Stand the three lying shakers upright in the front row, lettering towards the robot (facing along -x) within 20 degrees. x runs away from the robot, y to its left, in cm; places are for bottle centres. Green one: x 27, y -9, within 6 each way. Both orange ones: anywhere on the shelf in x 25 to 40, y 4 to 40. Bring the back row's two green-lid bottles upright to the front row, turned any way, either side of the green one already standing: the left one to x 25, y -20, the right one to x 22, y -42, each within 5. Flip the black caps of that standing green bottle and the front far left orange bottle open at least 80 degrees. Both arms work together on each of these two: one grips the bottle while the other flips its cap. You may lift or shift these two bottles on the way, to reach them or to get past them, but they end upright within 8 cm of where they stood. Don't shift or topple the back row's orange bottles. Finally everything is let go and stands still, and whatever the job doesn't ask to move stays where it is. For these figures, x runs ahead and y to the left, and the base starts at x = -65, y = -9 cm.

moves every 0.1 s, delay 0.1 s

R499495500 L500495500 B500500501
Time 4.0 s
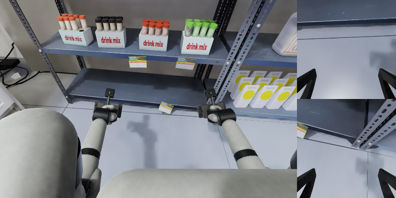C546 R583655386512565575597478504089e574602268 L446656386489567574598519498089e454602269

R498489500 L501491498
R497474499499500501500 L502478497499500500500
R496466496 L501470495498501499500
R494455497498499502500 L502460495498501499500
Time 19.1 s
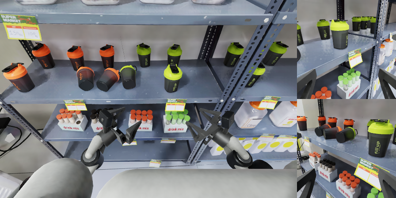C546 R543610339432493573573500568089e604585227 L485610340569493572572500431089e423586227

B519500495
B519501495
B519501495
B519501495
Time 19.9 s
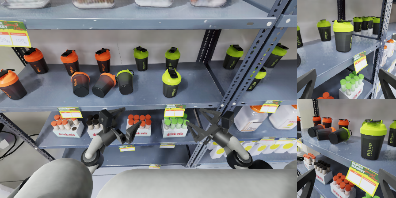C545 R543615337431493572572500569089e606589226 L485614337568493573573500432089e426590224

B520501495
B520501495
B519501495
B519500495
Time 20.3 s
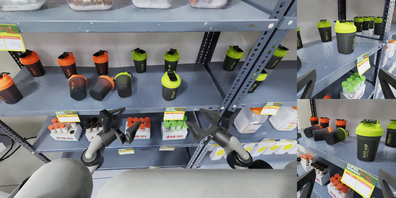C546 R544614341432493573573500568089e604589228 L485614342569493572572500431089e424590229

B519500495
B519500495
B519501496
B519501496
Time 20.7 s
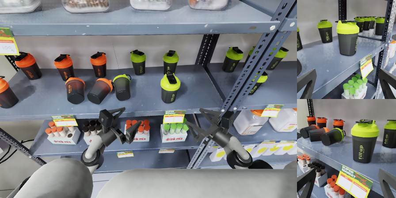C546 R546614339431493572573500569089e608589227 L488614339568493573573500431089e427590226

B519501495
B519500495
B520500495
B520500495
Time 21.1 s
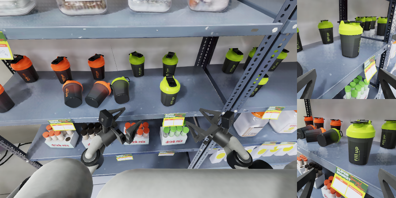C546 R543613339430493571571500571089e608588229 L485612338567493574574500433089e427589223

B520501495
B519501495
B519501495
B519500495
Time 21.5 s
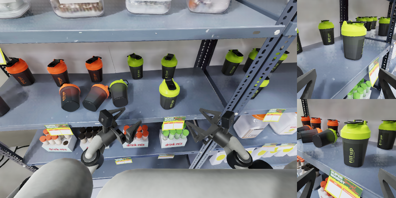C545 R545612340432493573573500568089e606587228 L487612340569493572572500431089e426588228

B519500495
B519500495
B515500497
B510500498
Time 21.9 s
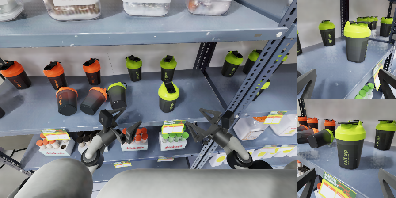C546 R545613339432493573573500569089e606588226 L487613339569493572572500431089e426589226

B505500499
hold
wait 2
R499496503499500499500 L504500503500502500500
R498492507498499498500 L509502506499504500500
